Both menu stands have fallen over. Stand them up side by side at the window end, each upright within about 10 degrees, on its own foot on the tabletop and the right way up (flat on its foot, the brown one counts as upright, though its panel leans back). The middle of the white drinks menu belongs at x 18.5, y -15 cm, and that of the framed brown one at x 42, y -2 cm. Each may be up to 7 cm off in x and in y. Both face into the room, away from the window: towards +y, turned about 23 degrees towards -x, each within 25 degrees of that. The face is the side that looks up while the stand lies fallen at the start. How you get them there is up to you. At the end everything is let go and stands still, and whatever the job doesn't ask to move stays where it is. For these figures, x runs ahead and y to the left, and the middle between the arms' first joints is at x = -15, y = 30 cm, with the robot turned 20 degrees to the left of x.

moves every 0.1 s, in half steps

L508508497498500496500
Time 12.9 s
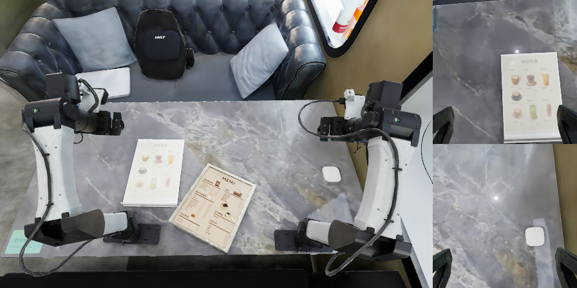C560 R591651348501587549600501495098 L412651353501588548600501497098

L515516494497500490500
L535536486492500479487
L554548480488502469487
L568550476489504461483
L574550475491504457489
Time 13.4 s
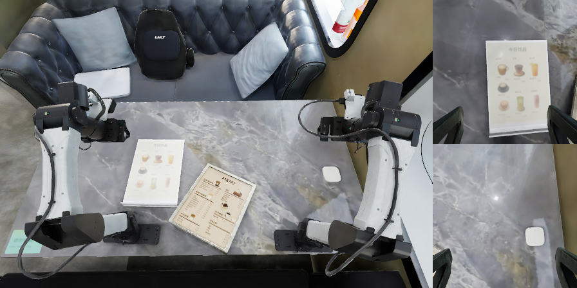C560 R591651348501587549600501495098 L418662350512591539599488497078

L558532481496504462495
L560532479494506462489
L564536477493508459489
L554530480494506464495
L558530477494506462491
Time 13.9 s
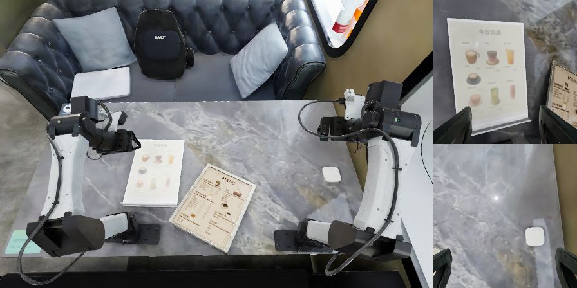C560 R591651348501587549600501495098 L427671345531590531595469496065

L562534475493506460491
L554528476494506466500
L556528475494506462500
L561532473493508460500
L554526476494508464500
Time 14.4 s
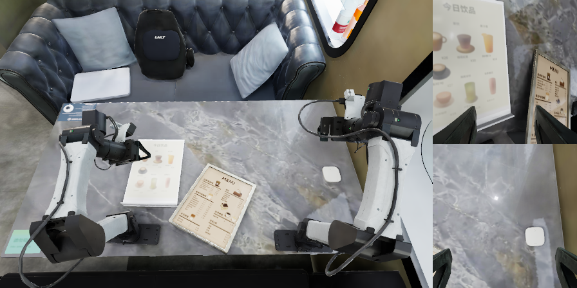C560 R591651348501587549600501495098 L436681339550584522586449497056

L557526473492508463500
L561532471489508461500
L555528474490506465500
L557528473490504465500
L561532471488504463500
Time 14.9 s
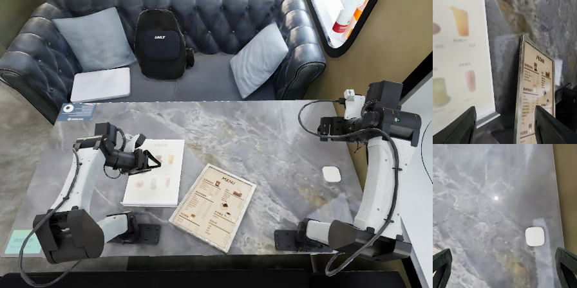C560 R591651348501587549600501495098 L444690334563576515577436498056

L555528470486504465500
L557528467486504463500
L559532467485504461500
L554530466484504464500
L557528467482502464500
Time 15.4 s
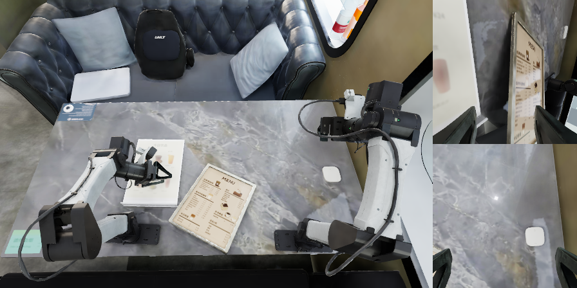C560 R591651348501587549600501495098 L454701327577563505563422503056

L555524470484502464500
L553522468480500466500
L537508476483500474500
L534502480485500478500
L533502486492500481500
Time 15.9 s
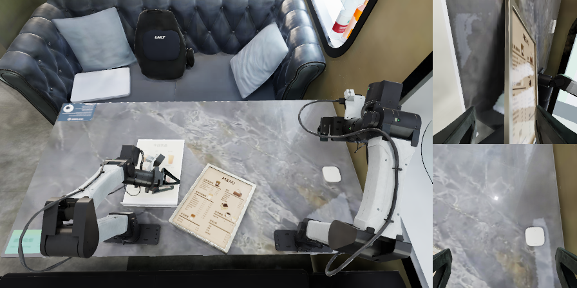C560 R591651348501587549600501495098 L462707324585553501553415506056

L532504484490500483500
L528502485488498485500
L525498487488498487500
L521496488488498487500
L521494490493500489500
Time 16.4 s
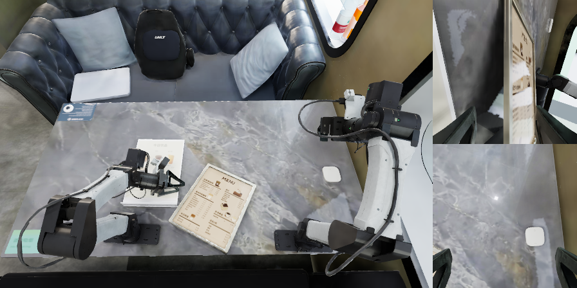C560 R591651348501587549600501495098 L466709323587550501550414508056

L521496492493500491500
L521496492495500493500
L515494490493500493500
L509494491493500495500
L505492493497500494500
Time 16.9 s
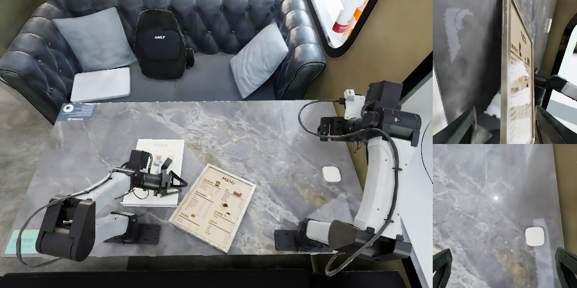C560 R591651348501587549600501495098 L468710322587548500548413511056

L505492493499502494500
L506492495499502494500
L506492495499502494500
L506492495
L504494496
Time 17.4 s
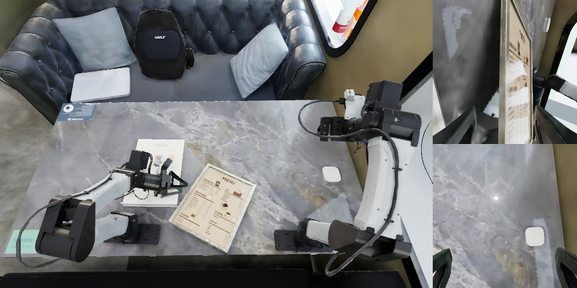C560 R591651348501587549600501495098 L469710322588547500547412511056

L502496498
hold
hold
hold
hold
L508504501
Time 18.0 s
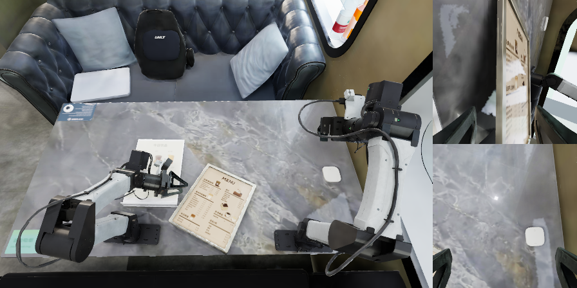C560 R591651348501587549600501495098 L469709322589546499546412510056

L514508500
L530518499
L540528497492498503500
L544536495487494508500
L540542495481490510500
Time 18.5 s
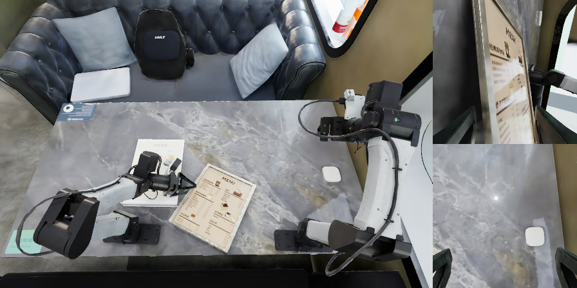C560 R591651348501587549600501495098 L477710322591542498542409500056

L530538499481488510500
L523536503481486512500
L511530505485488512500
L505524507489488509500
L499518508493490509488
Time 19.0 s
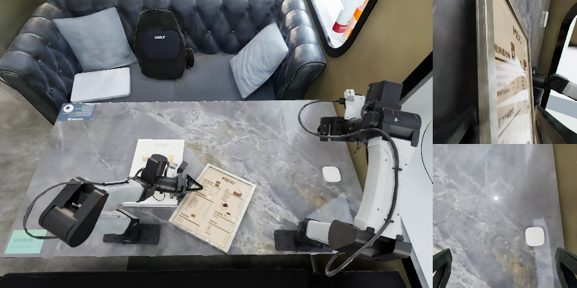C560 R591651348501587549600501495098 L482714321590544498544410507053

L497516506495492507488
L497514506495494507495
L497512506497494506500
L497512508499494506500
L497508506499496506500
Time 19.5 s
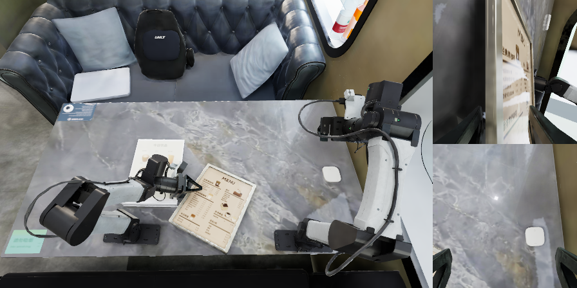C560 R591651348501587549600501495098 L482715321589545499545411510044

L498506504498498504481
L500500504500500502481
L500494504502500500475
L502492504502500500483
L502488502502498502480
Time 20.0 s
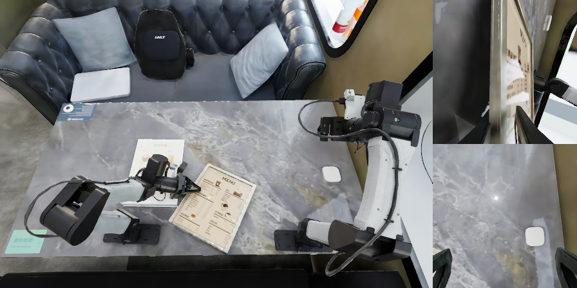C560 R591651348501587549600501495098 L482715321589545498545412512020

L504484502504498502481
L510472501506494503481
L514468498506492503482
L518456500509490505484
L517454506507486507485
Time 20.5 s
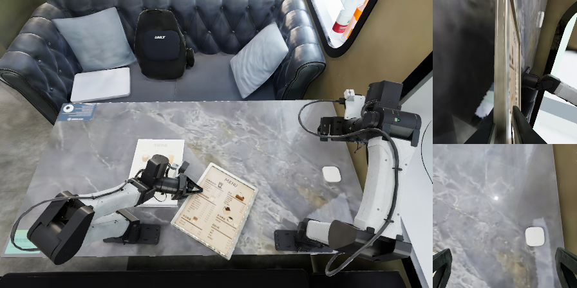C560 R591651348501587549600501495098 L486707318590543499543411511013

L517450510507482507487
L516452512507480507489
L512450517505478509491
L508444519503478508492
L507426523500478504492
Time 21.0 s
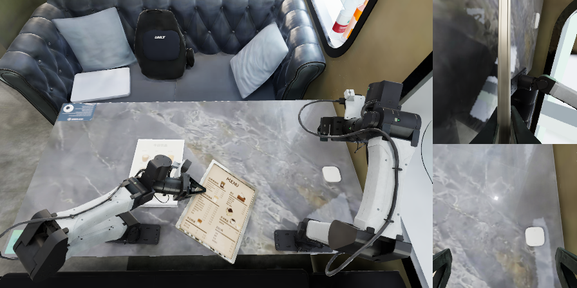C560 R591651348501587549600501495098 L489698316588548503548413509009

L507410523500482498492
L507412523501486494492
L508416521503490490492
L510432515503494490493
L511436509504498485493
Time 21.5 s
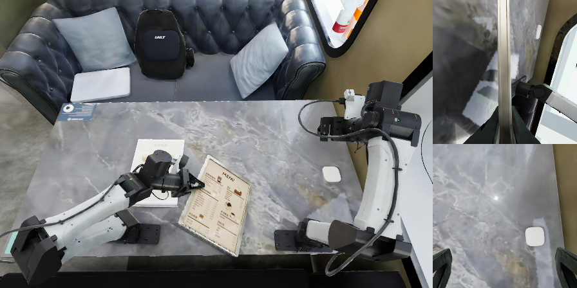C560 R591651348501587549600501495098 L488693318584553509552416514009

L513440507504498483493
L513440505504500483493
L513440505504500483493
L514440502504502483493
L514442502504502483493
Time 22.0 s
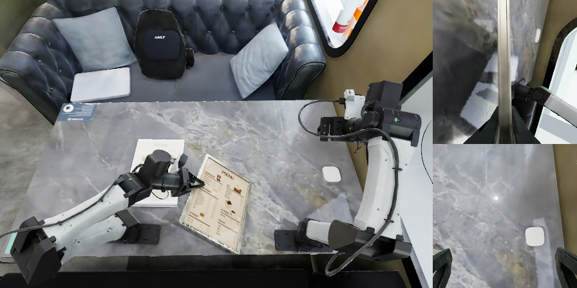C560 R591651348501587549600501495098 L488692319584553512551416515009

L514448500504504485493
L510460497503506488493
L507478493501506492493
L505490491500506496493
L504496496
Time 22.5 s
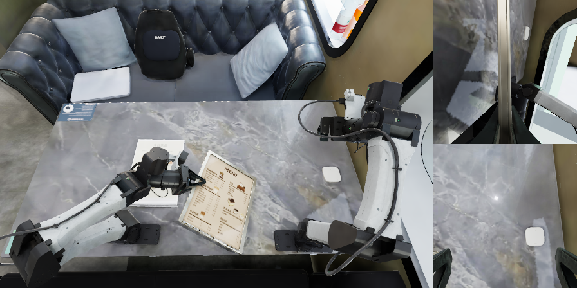C560 R591651348501587549600501495098 L489686319587548511547413514009

hold
hold
hold
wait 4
R493504505500498504500 L500492504502500496493
R485508508503496510500 L501482506503500494493
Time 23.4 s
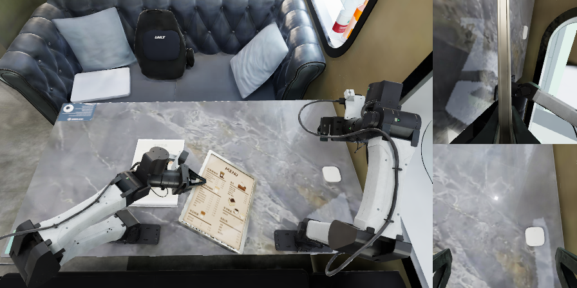C560 R591651348501587549600501495098 L489685319587548510546412513009

R466520518505492522495 L505456507504500483493
R449528526508486533495 L505432511505500475493
R440526525509486539493 L502412520507500469493
R436520523509486541500 L503404522507500469493
R438514521509488539500 L500410520505502471493
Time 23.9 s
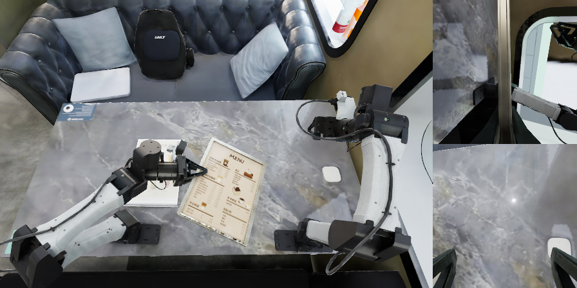C560 R584658354483584551598518503090 L491670323594530513530405505009

R440512519509488539500 L499420526505504475493
R438510519508488537500 L498426534505506477493
R436510519509486539500 L499432542506506479493
R447504512505488530500 L497460530501504488493
R447504510503488530491 L495470541501502492493
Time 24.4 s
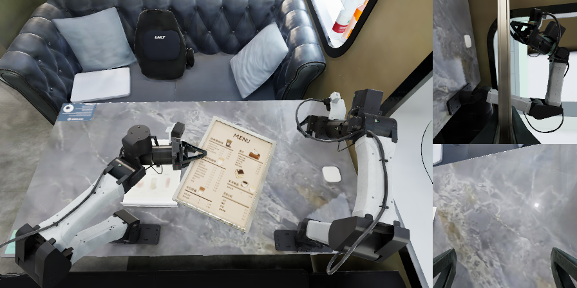C560 R576661358465577554593536509087 L492654330599513510513401496009

R446504516506488532491 L492472555503502492493
R440512519504488538500 L491464576507500489493
R451508512501490530500 L491478557503498494493
R451508510499490530495 L489490558500498496493
R449508516502488532495 L485496566500498498493
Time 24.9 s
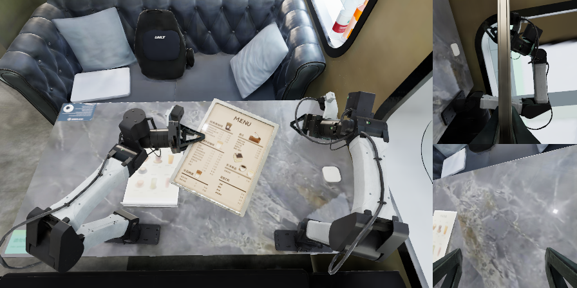C560 R569663363451568555586549516078 L491646341600504506505401487009

R444514519500486536500 L482494589502496498493
R453514511497488530500 L484502572500492498493
R451512510496488533494 L482510573500490500493
R449510512498488534494 L481516577498492500493
R445512514498486536500 L477516595500490500493
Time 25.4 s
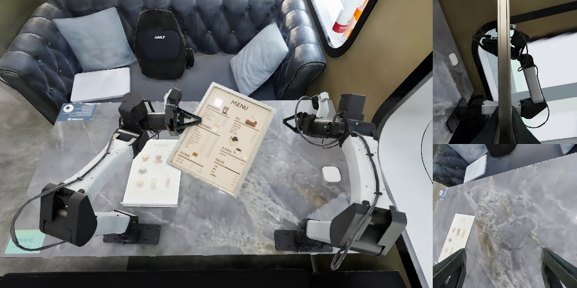C560 R562665367438557554576561522071 L488643354600501503501402481009

R455512507493488531500 L481520581498488500493
R454510505493488531495 L481528579496486500493
R453508509496486533495 L481530583498488500493
R449512510496484537500 L477532597498486498493
R458512503493488531500 L479532583494484501493
